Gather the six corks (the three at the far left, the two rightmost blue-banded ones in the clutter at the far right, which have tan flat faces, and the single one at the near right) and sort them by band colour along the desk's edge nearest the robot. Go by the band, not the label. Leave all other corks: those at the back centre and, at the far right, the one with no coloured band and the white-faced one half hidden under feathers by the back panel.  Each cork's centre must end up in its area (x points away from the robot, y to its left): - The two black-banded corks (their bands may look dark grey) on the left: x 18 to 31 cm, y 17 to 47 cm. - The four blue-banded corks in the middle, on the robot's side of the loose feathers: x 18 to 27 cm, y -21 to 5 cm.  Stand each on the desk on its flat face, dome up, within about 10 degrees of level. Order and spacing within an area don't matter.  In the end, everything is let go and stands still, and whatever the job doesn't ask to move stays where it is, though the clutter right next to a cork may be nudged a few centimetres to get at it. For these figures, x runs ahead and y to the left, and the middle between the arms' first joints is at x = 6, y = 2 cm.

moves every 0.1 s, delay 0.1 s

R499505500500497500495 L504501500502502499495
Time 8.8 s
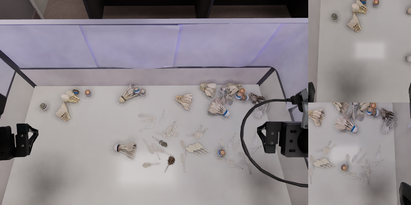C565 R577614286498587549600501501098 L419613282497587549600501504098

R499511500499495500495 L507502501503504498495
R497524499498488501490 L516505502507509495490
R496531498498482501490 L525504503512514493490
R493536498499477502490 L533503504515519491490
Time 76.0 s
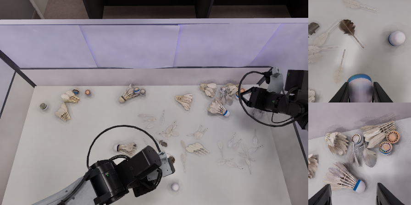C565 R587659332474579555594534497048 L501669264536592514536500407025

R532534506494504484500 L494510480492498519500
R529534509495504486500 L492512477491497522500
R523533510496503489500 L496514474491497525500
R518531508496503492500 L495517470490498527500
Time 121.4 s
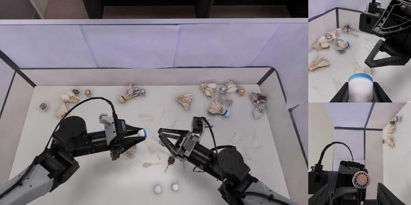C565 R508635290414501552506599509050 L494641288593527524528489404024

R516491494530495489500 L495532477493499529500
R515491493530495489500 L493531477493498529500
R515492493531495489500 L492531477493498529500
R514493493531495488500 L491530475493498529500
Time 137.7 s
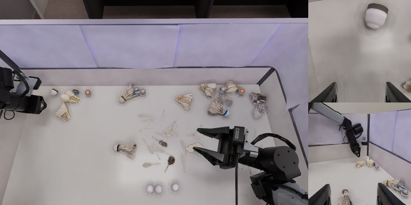C565 R530629284404491527527500596050 L388678331502593536599503486050

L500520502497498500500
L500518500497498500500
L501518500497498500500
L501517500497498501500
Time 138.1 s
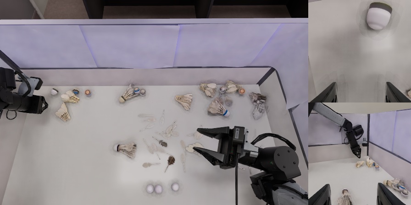C565 R530629284404491527527500596050 L387681332502593536599503486050

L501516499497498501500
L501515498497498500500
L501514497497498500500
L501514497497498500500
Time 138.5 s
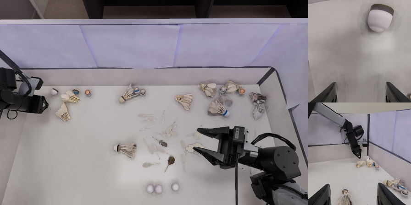C565 R530629284404491527527500596050 L387681332502593537599503486050

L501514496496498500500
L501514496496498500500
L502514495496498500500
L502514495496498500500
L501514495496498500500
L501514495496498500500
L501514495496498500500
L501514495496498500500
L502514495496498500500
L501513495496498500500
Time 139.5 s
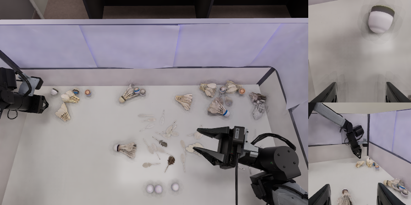C565 R530629284404491527527500596050 L387682332502593536599503487050

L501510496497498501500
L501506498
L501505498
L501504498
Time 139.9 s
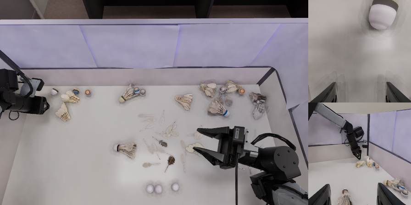C565 R530629284404491527527500596050 L388683332502594535599502488050

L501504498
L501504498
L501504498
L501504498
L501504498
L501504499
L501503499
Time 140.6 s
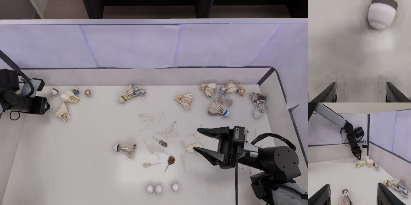C565 R530629284404491527527500596050 L388684332501594534599503488050

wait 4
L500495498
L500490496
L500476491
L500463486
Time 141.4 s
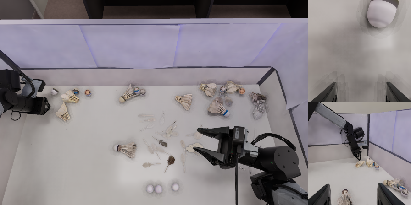C565 R530629284404491527527500596050 L388685331501594533599503489050

L501448484502501500500
L501436486504501500500
L502437495510504500500
L504445504513506499500
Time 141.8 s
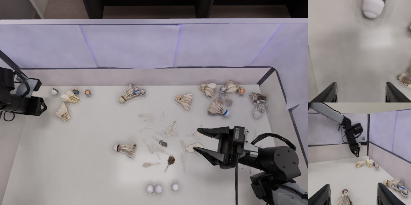C565 R530629284404491527527500596050 L389673327501594534599503489050

L508456514518509499500
L512464522522512498500
L513471529526514497500
L513473534529515497500
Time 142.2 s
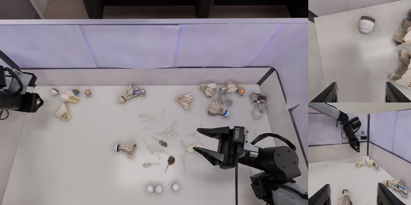C565 R530629284404491527527500596050 L391668330505589546598504482050

L514475538531515498500
L513475538531514498500
L510472533527512499500
L507474529523510500500
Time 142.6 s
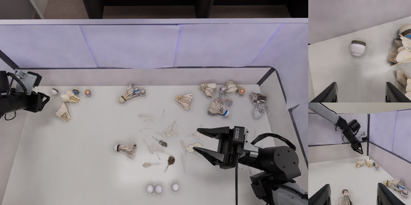C565 R530629284404491527527500596050 L394669339513577563596506473050

L506479524519508500500
L505487519515507500500
L504492515512506500500
L503495514511506500500
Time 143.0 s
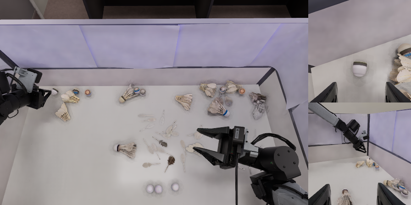C565 R530629284404491527527500596050 L395668343515570570595509470050

L503498511509505500500
L502499510507505500500
L502498509506504500500
L501495508506504500500
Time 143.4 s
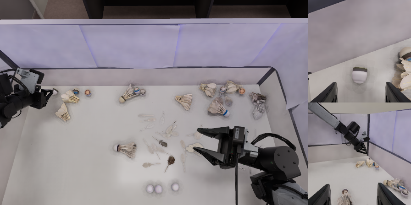C565 R530629284404491527527500596050 L395670344516568572595510469050

L501493507506504500500
L501492505505504500500
L502492505504504500500
L502493504504503500500
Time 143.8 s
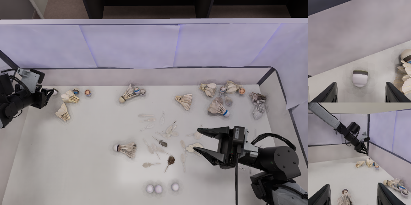C565 R530629284404491527527500596050 L396670345517567573594510469050

L502493504504503500500
L501493504504503500500
L501494504504503500500
L501494503503503500500
L501494503503503500500
L501494503503503500500
L501494503503503500500
L501494503503503500500
L501494503503503500500
L501494503503503500500
L501494503503502500500
